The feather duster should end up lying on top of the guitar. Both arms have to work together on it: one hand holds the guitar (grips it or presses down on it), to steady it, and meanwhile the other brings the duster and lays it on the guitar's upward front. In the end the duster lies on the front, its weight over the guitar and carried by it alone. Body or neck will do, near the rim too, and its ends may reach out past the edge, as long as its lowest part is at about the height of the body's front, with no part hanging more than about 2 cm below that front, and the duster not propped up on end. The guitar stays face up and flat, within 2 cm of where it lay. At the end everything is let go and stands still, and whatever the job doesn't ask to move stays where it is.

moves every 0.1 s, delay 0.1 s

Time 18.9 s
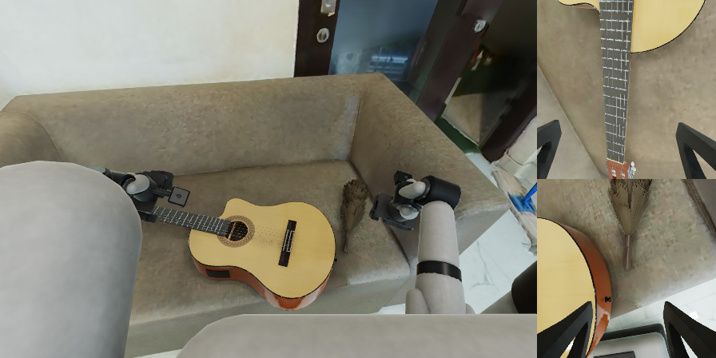C547 R581659364493590544594520474055e563608269 L427649367509594533478534409089e417567268

B517511500
B517511500
B516511500
B516511500
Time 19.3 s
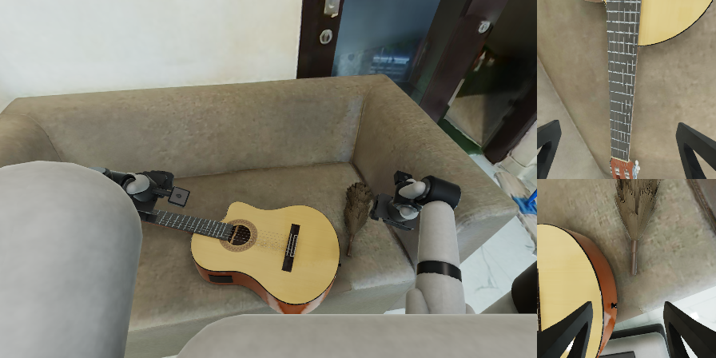C547 R581659364493590544594520474055e563608269 L427649367509594533478534409089e417567268

B516510499
B516510500
B516510500
B516511500
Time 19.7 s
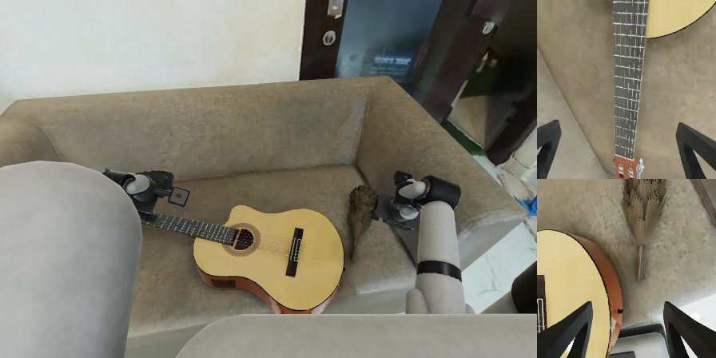C547 R581659364493590544594520474055e563608269 L427649367509594533478534409089e417567268

B516511500
B517511500
B517511500
B517510500
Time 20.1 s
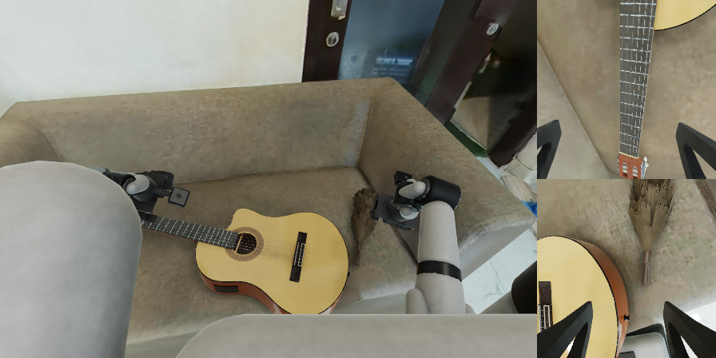C547 R581659364493590544594520474055e563608269 L427649367509594533478534408089e417567267

B516510500
B512508500
B508505500
hold
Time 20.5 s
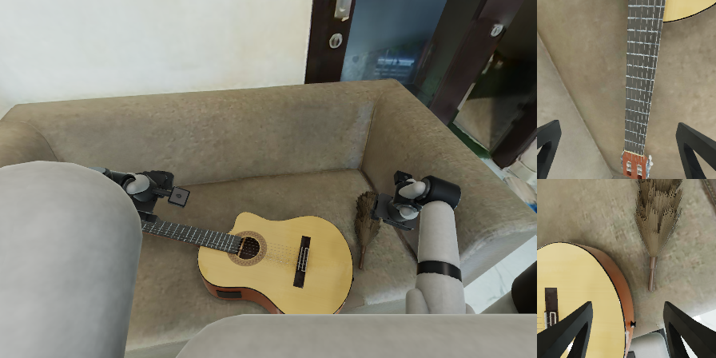C547 R581659364493590544594520474055e563608269 L427649367509594533478534409089e417567267

hold
hold
hold
R500507500e500507499 L500507500e500507500
R500514500e500514499 L500514501e500514500
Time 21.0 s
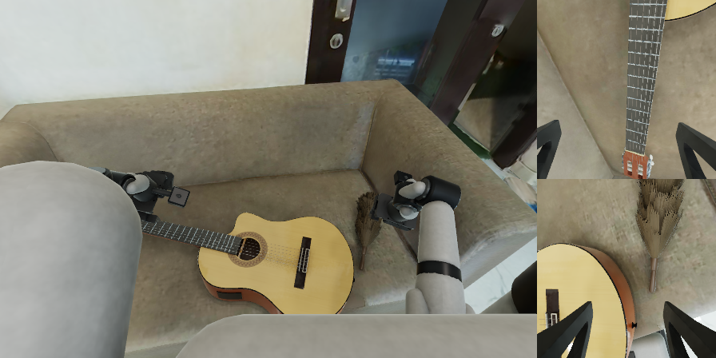C547 R581659364493590544594520474055e563608269 L427649367509594533478534409089e417567268

R500520500e500520499 L500520500e500520500
R500522500e500522499 L500522500e500522500
R500523500e500522499 L501522500e500522500
R501523499e500522499 L501522501e500522500
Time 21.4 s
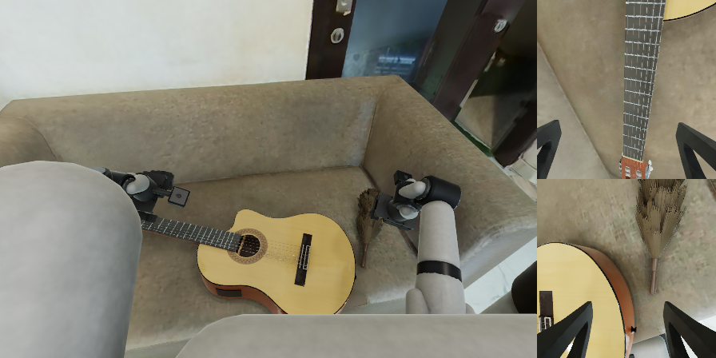C547 R581659364493590544594520474055e563608269 L427649367509594533478534409089e417567268

R501523499e500522499 L500522501e500522500
R501523499e500522499 L500522500e500522500
R500523499e500522499 L499521500e500522500
R500523499e500522499 L500522501e500522500
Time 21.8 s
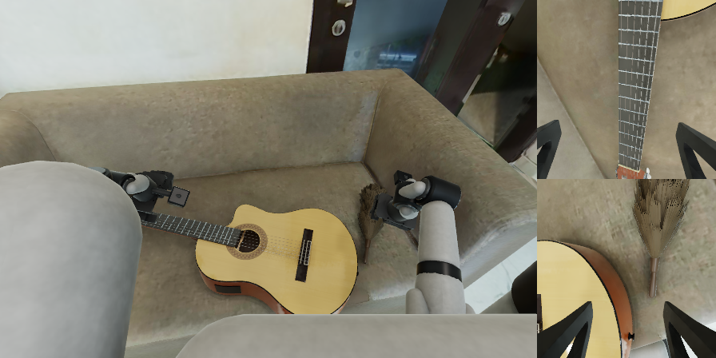C547 R581659364493590544594520474055e563608269 L427649367508594533479534408089e417567268

R501523499e500522499 L501523500e500522500
R501523499e500522499 L501522500e500522500
R500523499e500522499 L500522500e500522500
R500523499e500522499 L500522500e500522500
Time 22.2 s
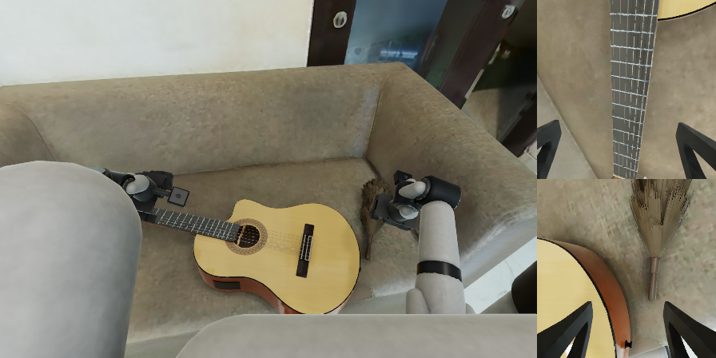C547 R581659364493590544594520474055e563608269 L427649367508594533479534408089e417567268

R501523499e500522499 L501522500e500522500
R501523499e500522499 L501522501e500522500
R500523500e500522500 L500522501e500522500
R500522500e500522500 L500522500e500522500
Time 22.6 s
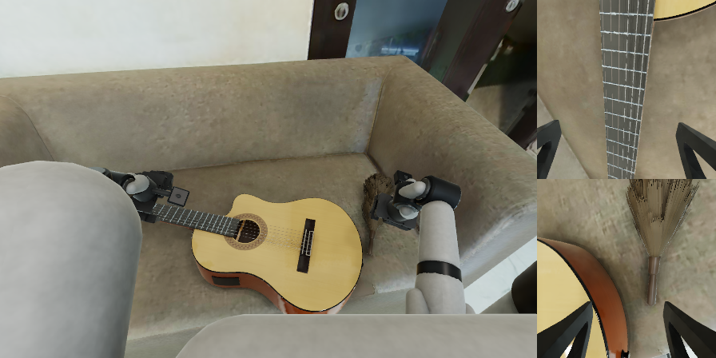C547 R581659364493590544594520474055e563608269 L427649367508594533479534408089e417567268

R500523499e500522499 L500522501e500522500
R500517499e500516499 L501515501e500516500
R501511499e500510499 L501509500e500510500
R501507499e500506499 L502506500e500506500
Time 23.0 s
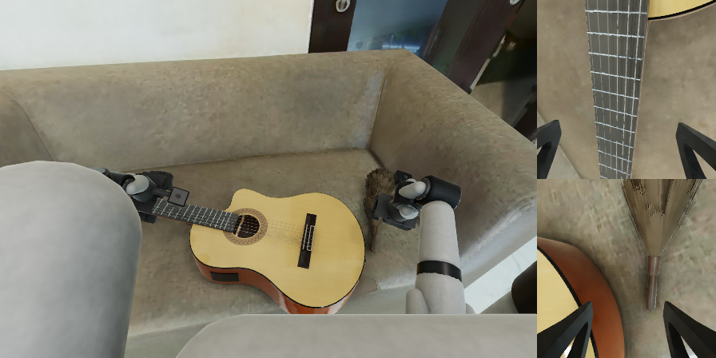C547 R581659364493590544594520474055e563608269 L427650367508594533479534408089e417567268

R500505500e500506499 L501504501e500505500
R500505500e500506500 L502503501e499504500
R500507499e500506499 L501504500e499505500
R500506499e500505499 L499504500e500504500
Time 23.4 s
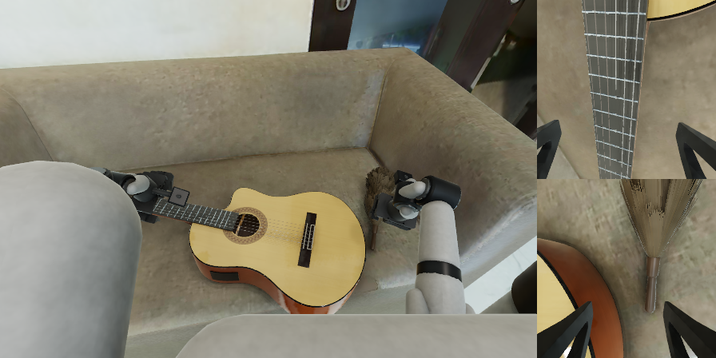C547 R581659364493589544594520474055e563608269 L427650367508594533478534409089e417567268

R500506499e500505499 L500504500e500504500
R500505499e500506499 L501502501e499504500
R500506499e500507499 L500503501e499504500
R500507499e500507499 L500505500e500505500
R499506499e500505499 L501504500e500504500
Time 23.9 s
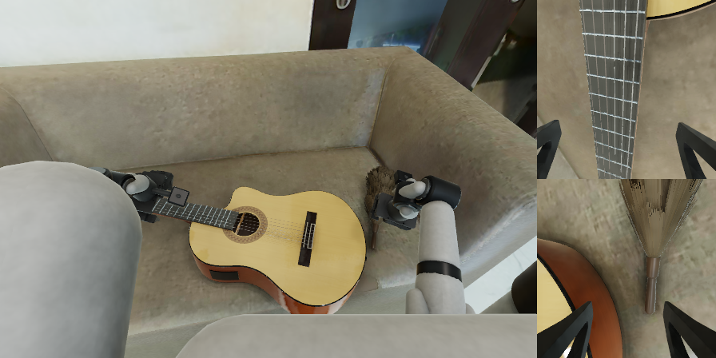C547 R581659364493589544594520474055e563608269 L427649367508594533478534409089e417567268

R499505499e500505499 L502504500e500504500
R500505499e500506499 L501504500e499504500
R500506499e500507500 L501504501e499504500
R500507499e500507499 L500505501e500505500
R499506499e500505499 L501504500e500504500
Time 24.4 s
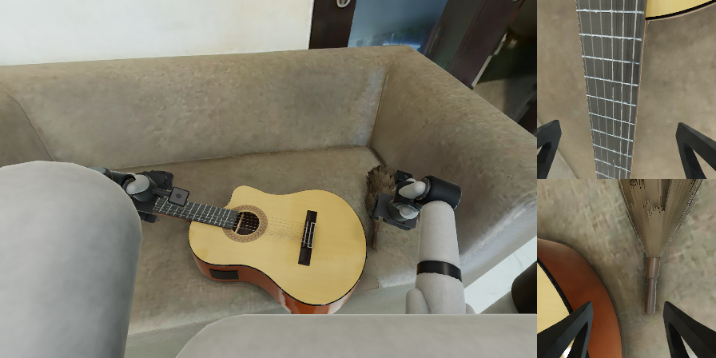C547 R581659364493589544594520474055e563608269 L427650367508594533478534409089e417567268

R500505499e500505499 L501504500e499504499
R500505499e500506499 L502504500e499504500
R500506499e500507499 L501503501e499504500
R499506499e500506499 L501504500e499504500
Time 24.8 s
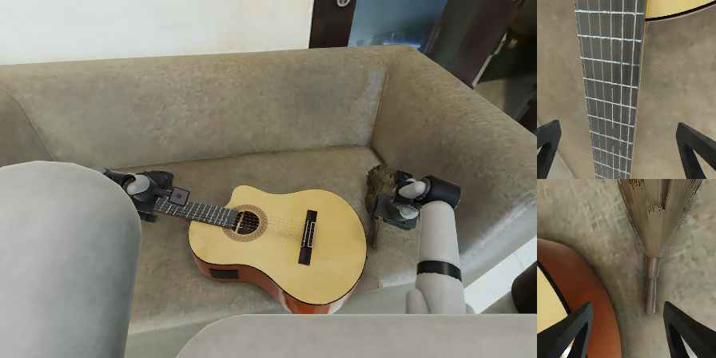C547 R581659364493589544594520474055e563608269 L427650367508594533478534409089e417567268

R500504499e500503499 L500503499e500502500
R500502499e500502499 L500501500e500501500
R500503499e500502499 L501501500e500501500
R500503499e500502499 Le500501499
R500502499
hold
hold
R500502499
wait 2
R505510504506501500479 L503507504
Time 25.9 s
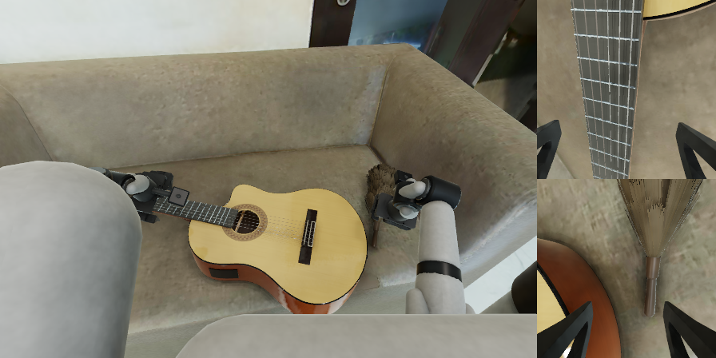C547 R581659364493589544594520474055e563608268 L427650367508594533478534408089e417567268

R511520508511503501479 L505514507
R512534507514504502489 L509522511
R512543505514505503500 L511524513
R509541503511503502500 L512522515
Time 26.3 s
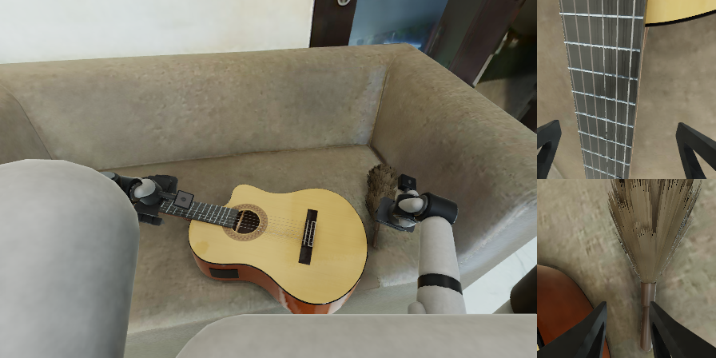C547 R585666369496580559593525473033e563609265 L429656369508595532479533408089e421572271

R505535504509502502500 L511520516
R501525505506501501500 L508514514
R500518504504501501500 L508510512
R498508506503500501500 L504505509
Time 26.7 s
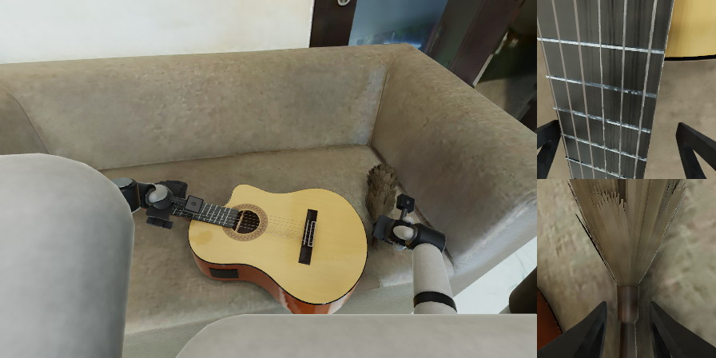C547 R587680369497574567592529472033e563610263 L433665372508595531479532408089e428577276

R497503505 L501502506
R498503504501499500488 L499500504
R498504503501499500488 L499499504
R497503502501499501472 L499499504502500501460
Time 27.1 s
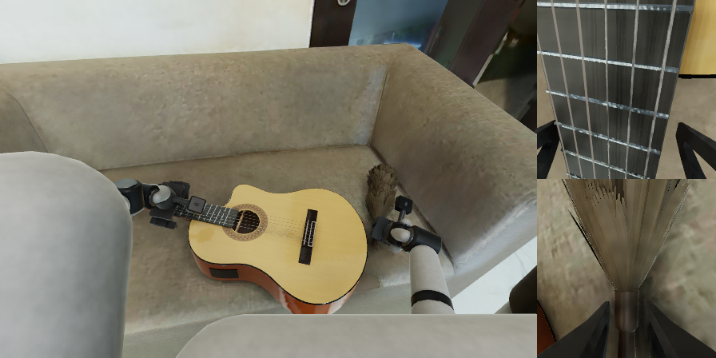C547 R587682370497574568592529472024e563610265 L433666373509595531479532408089e430579278

R497501502501500501479 L499498504502500501460
R498500502501500501486 L499499504502500501460
R498501502501500501486 L498501501501500500460
R500501502501499500486 L498501500500500501460
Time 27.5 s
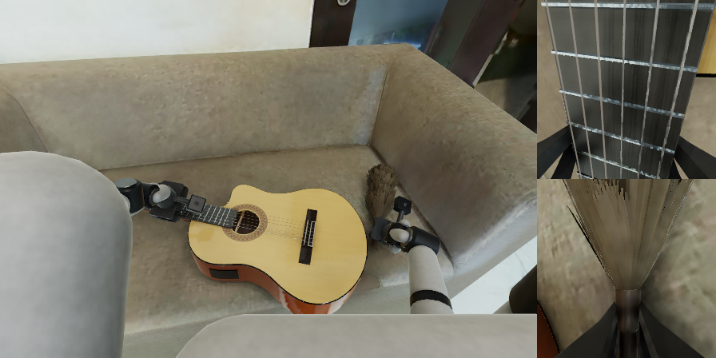C547 R586682370497573568592530473014e563610265 L433666374509594532479533408058e430578278

L499500501501500501460
hold
hold
hold
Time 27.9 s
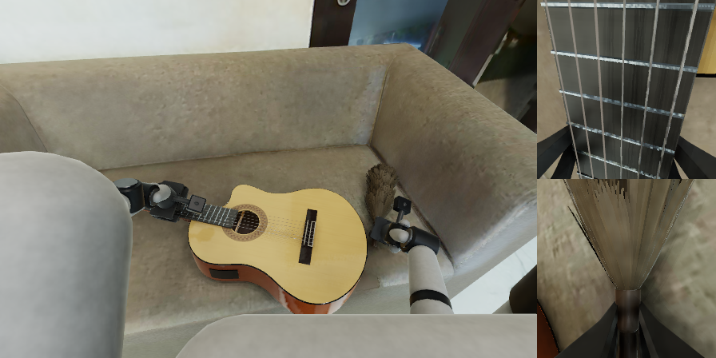C547 R586682371496573568592530473014e563610265 L433666374508594532478534408058e430579278

hold
R500491499
R500483497
R502465495
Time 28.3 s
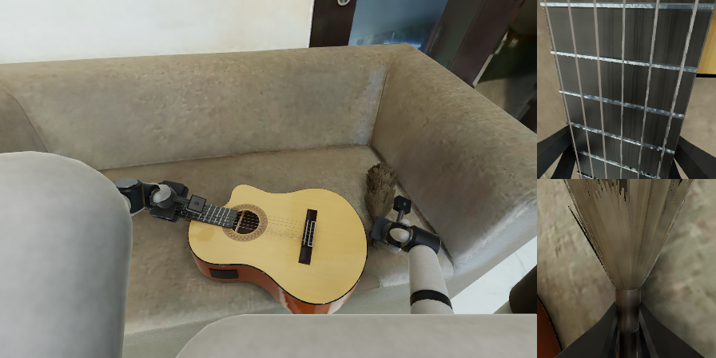C547 R586680371495573568592530474014e563610264 L433666374508594533478534408058e430579278

R503457492
R503451492
R502451492
R491457487500498499490
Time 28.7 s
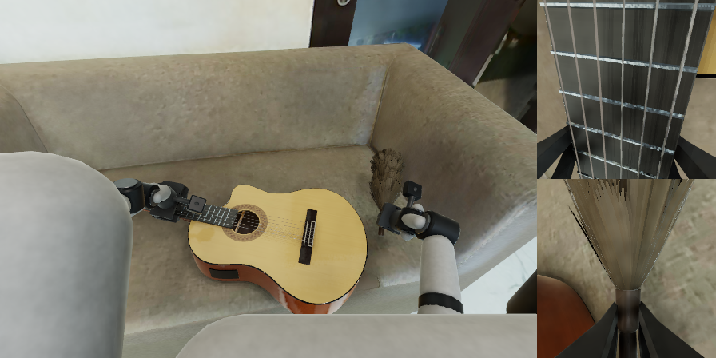C547 R586662369495572569592531475014e562612259 L433666374508594533478534408058e430579278

R479464481500495500490
R462480470499490500490
R456490464499488499490
R451501458498486499490
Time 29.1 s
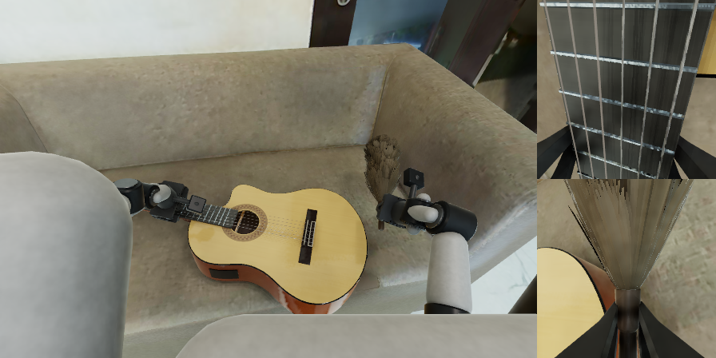C547 R575647362488571569594531485014e561614251 L433666374508594533478534408058e430579277

R449507456498486500490
R450511458498486500490
R453513460499486499490
R463513469500489499490
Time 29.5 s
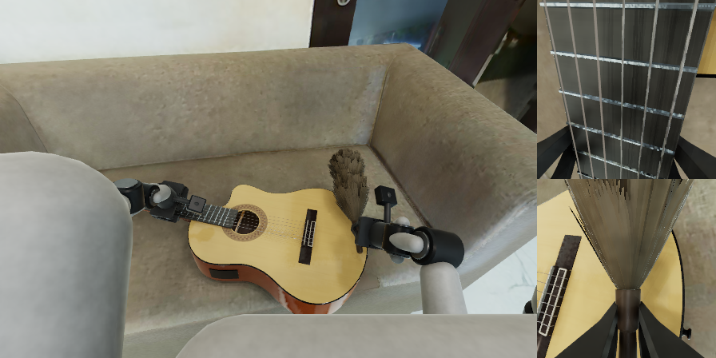C547 R555650346474573564595531503014e562615236 L433666374508594533478534408058e430579277

R470513474500491500490
R485513486500495500490e513497488
R495510495e512498496
R501508500
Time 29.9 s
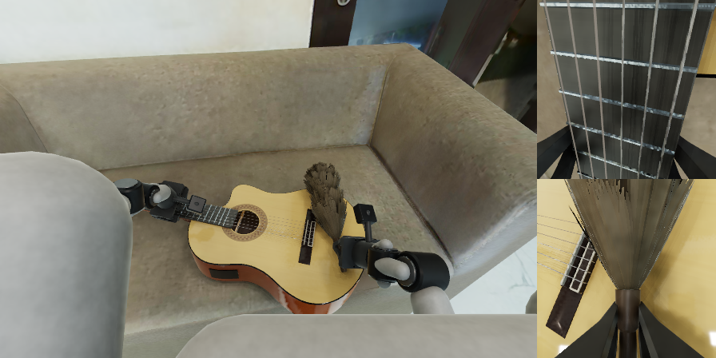C547 R544654338467572561594532514014e565613227 L433666374508594533478534408058e430579277

R502508499
R501503500
hold
hold
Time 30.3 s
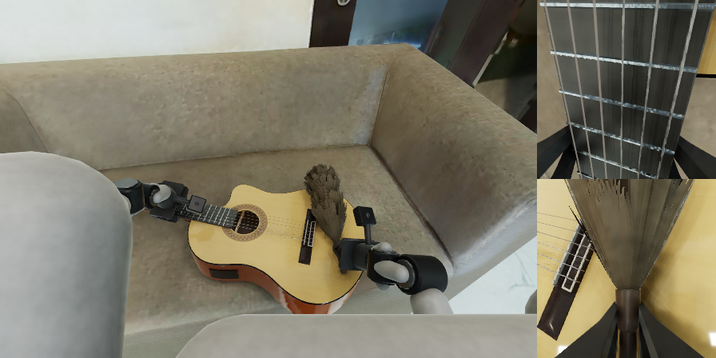C547 R545656338467572561594531514014e567613227 L433666374508594533478534408058e430579277

hold
R500501499500501499514
R500501500500501499512
R500500500500500500510
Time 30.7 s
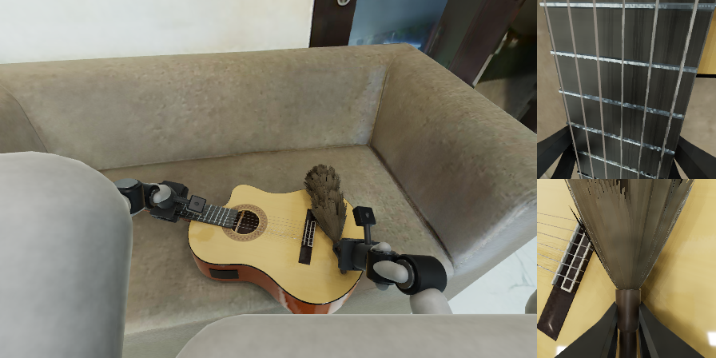C547 R544656338468572561594531513019e567613227 L433666374508594533478534409058e430579277

hold
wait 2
R502496500
R504490501
R507480501 L500501500500500500533
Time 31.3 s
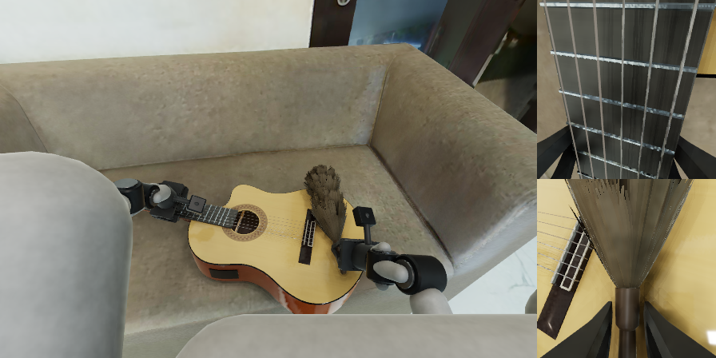C547 R545656337468573561594530513024e567613227 L433666374508594533478534409058e430579277

R508472501 L500501500500500500533
R511469502501497500500 L500497498499500500529
R513470501501494500500e521497508 L501494496499500499509
R513475500501493500500e532494508 L499483492
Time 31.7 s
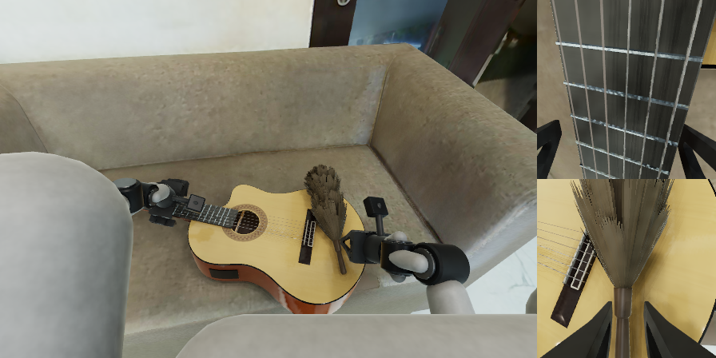C547 R550646337467573560594530514024e569613229 L433664375507594535479535409088e429578277

R512480498500493500500 L498475487
R510487498500496499500 L497473484
R508490499500497498500 L495475483
R502495500 L497483485
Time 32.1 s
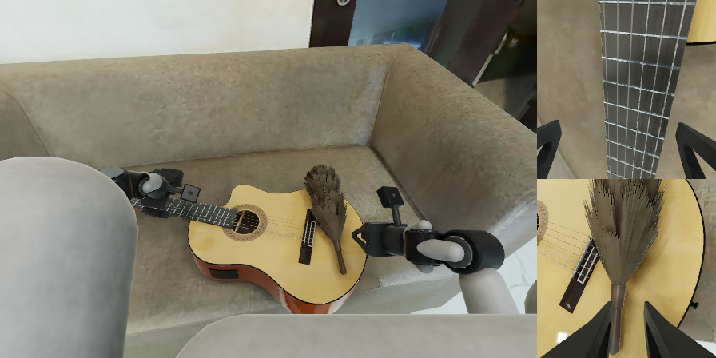C547 R554639336462573557592531521024e580610231 L432652373508593536480537409089e422572272

R503497502 L499490488
R501499501 L501499491
L503504493
L503505494
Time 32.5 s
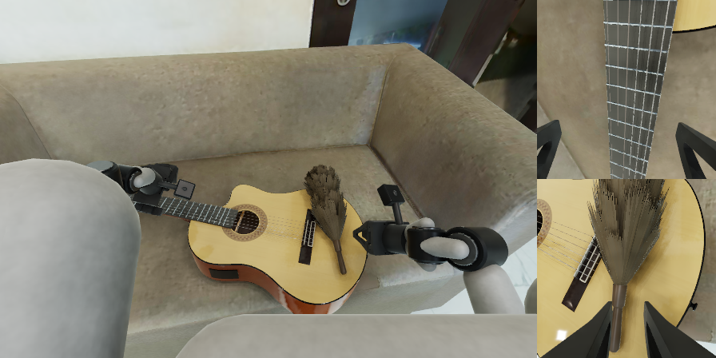C547 R554638337462573557592531523024e583609231 L430646370507593536479537409089e418567269

L504505495
L503503497
L502502499
L502502499
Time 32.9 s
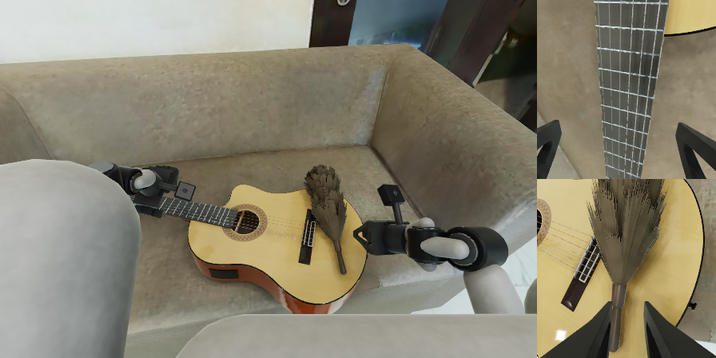C547 R554638337462573557592531523024e583609231 L431647369508594534479535409089e418567268

L501501499
L501501500
hold
hold
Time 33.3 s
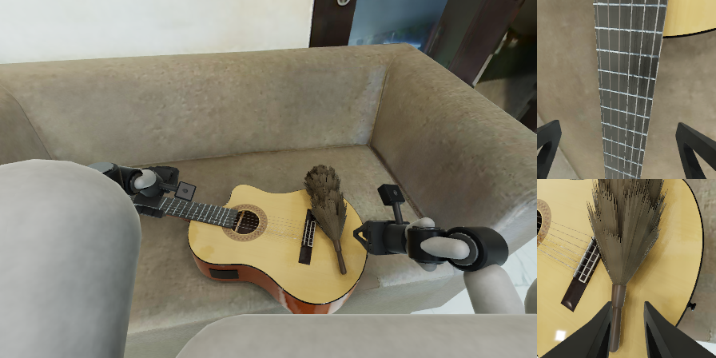C547 R554638337462573557592530523024e583609231 L431647369508594534479535409089e418567268

hold
hold
hold
hold
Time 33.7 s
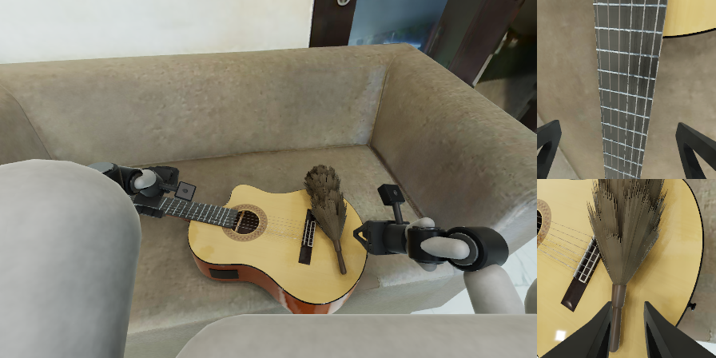C547 R554638337462573557592531523024e583609231 L431647369508594534479535409089e418567268

hold
hold
hold
hold
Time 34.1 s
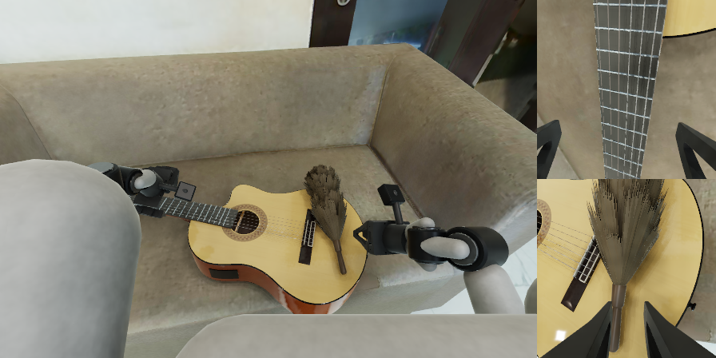C547 R554638337462573557592531523024e583609231 L431647369508594534479535409089e418567268

done
